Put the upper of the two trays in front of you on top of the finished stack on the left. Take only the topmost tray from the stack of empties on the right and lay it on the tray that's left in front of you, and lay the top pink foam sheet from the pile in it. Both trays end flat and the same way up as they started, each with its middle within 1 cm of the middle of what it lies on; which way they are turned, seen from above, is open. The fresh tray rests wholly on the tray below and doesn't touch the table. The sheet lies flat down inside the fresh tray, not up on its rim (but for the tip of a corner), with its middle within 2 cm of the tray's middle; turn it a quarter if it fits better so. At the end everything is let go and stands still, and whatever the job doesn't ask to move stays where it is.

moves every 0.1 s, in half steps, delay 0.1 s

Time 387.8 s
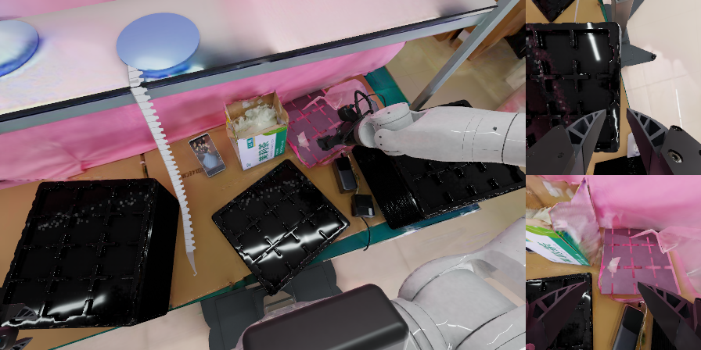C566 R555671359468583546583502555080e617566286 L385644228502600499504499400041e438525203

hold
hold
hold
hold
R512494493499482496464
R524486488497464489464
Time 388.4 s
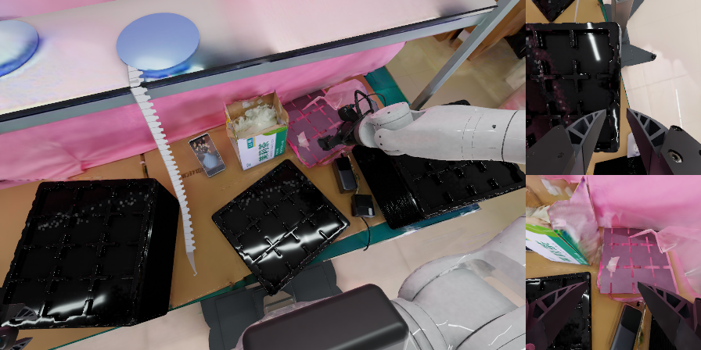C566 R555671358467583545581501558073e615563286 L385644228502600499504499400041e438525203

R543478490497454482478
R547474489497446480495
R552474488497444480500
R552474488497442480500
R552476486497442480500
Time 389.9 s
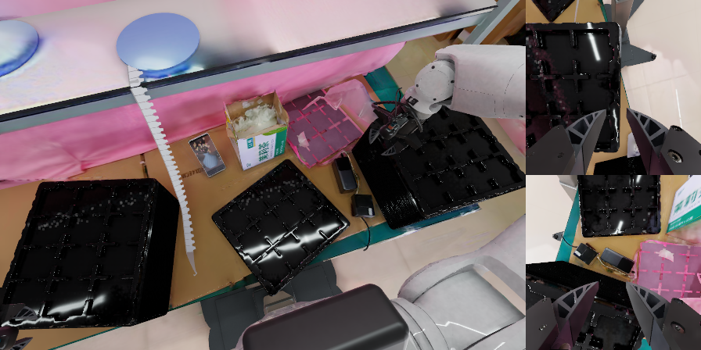C566 R588659343488599491435499576044e605548284 L385644228502600499504499400041e438525203

R531504480509440498500
R529504479509440498500
R527506479506440500500
R529508481506438500500
R527510481506440500500
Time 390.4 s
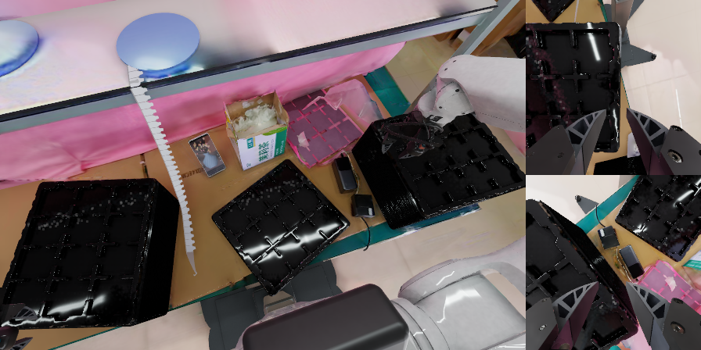C566 R598659338497600494404498526044e614551277 L385644228502600499504499400041e438525203

R523510480508444500500
R520512481508444502500
R513512485505454504500e508496479
R519508485502462499500e498486485
R514504489501480496500
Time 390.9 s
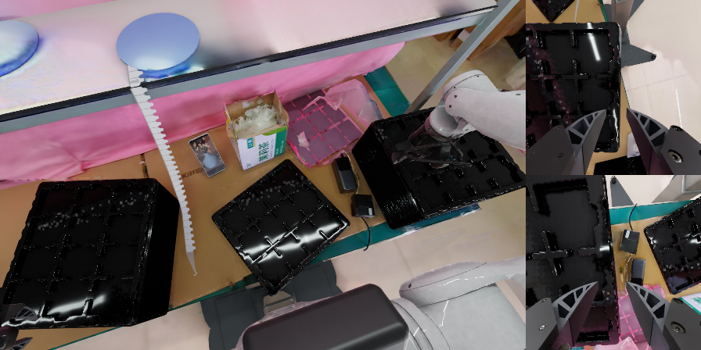C566 R604662334499600500403499477044e625558268 L385644228502600499504499400041e438525203

R502502494
hold
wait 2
R500504500
R502510501
R502512501e479478515
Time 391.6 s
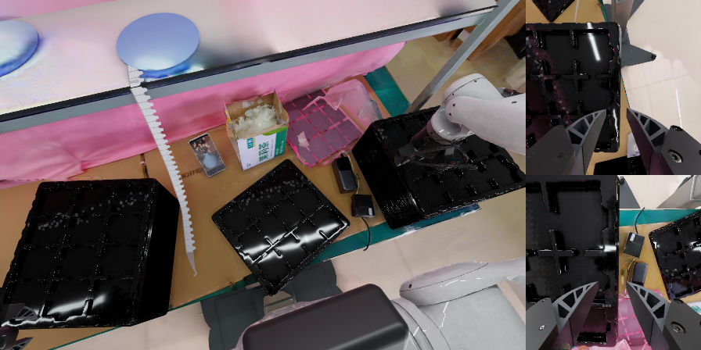C566 R605662334500600500404500472044e624557267 L385644228502600499504499400041e438525203

R502512499e471470519
R507510496
R503512497
R502512499e473478519
R502512501e464472523
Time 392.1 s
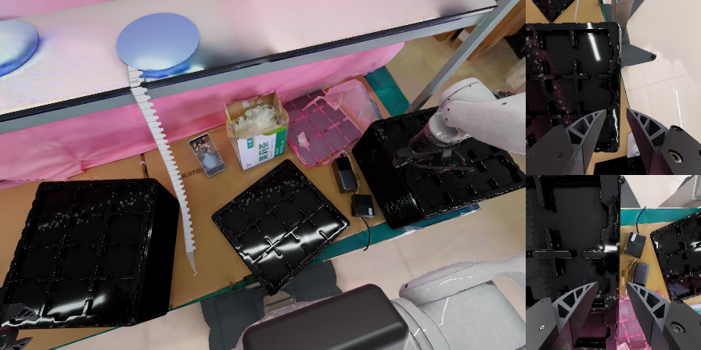C566 R605665334500600500404500472044e621553270 L385644228502600499504499400041e438525203

R509510498
R505512497
R501512498e476486518
R500512500e469482520
R507510498
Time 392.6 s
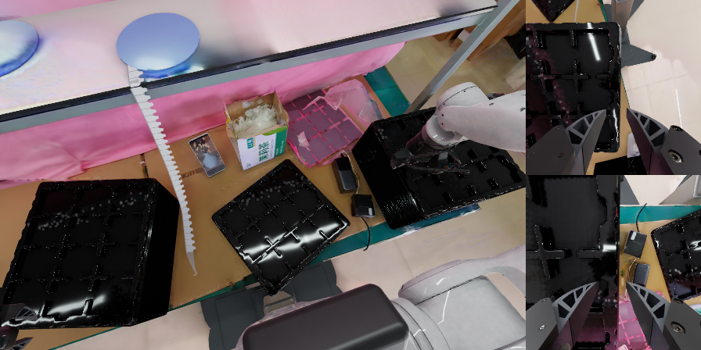C566 R605668334500600501404500472044e615550274 L385644228502600499504499400041e438525203

R504512499
R501512498
R501510498e481492513
R498508499e477488514
R503506497
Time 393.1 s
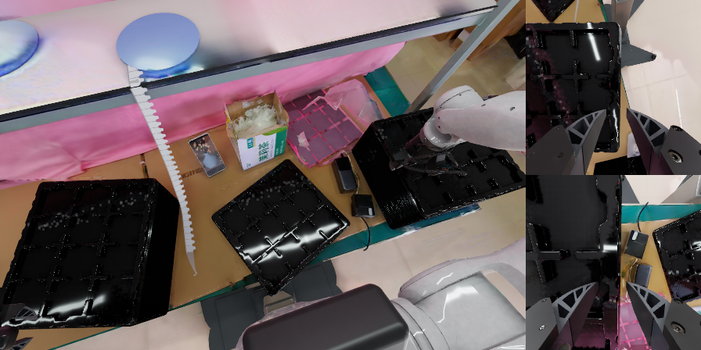C566 R605670334500600500404500472044e612549277 L385644228502600499504499400041e438525203

R501506498
R500506500
R500506500
R500506500
R500500500
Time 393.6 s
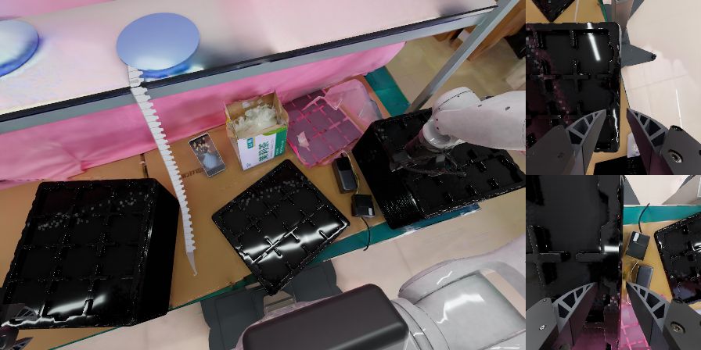C566 R606671333501600500404500472044e611548278 L385644228502600499504499400041e438525203

hold
R500500500
hold
R500500500500500500460
R500500500500500500460
R498500499500500500471
R498500499500500500476
R498500499500500500476
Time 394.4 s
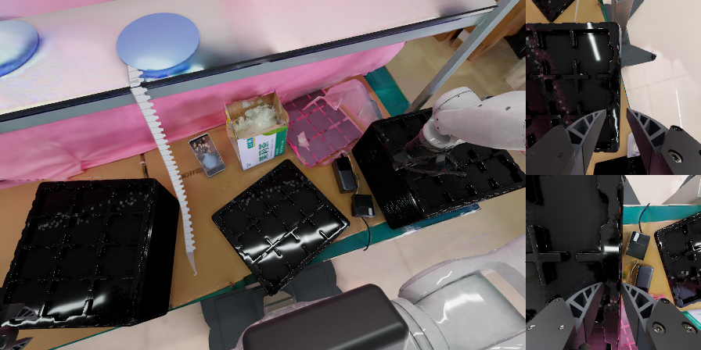C566 R606671333501600500404501472025e610548278 L385644228502600499504499400041e438525203

R498500499500500500476
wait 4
R500490500
R500478500
R502464501
R502458501e472468489
R503458503e467466492
R508458502
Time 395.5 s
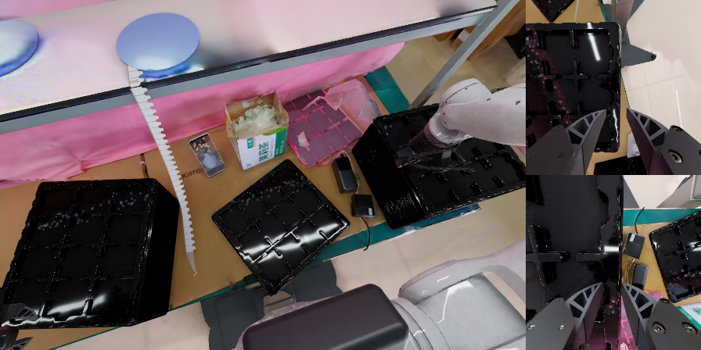C566 R605664333500600500404500472025e608543276 L385644228502600499504499400041e438525203

R506476502
R503492503
hold
hold
R469500491
R435500480
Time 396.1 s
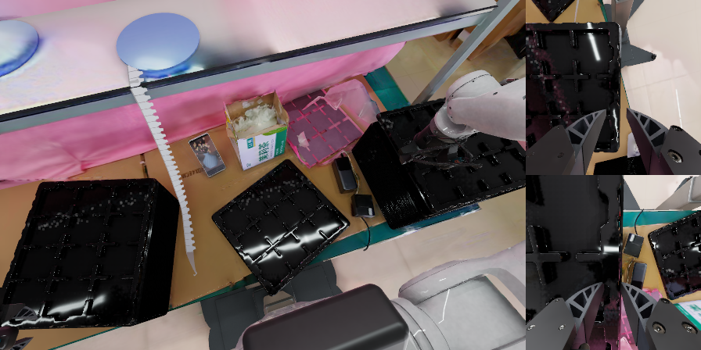C566 R605660333500600500404500472025e604540274 L385644228502600499504499400041e438525203

R398500472
R384500467e431466508
R376502461e419466511
R379502459
R374502460
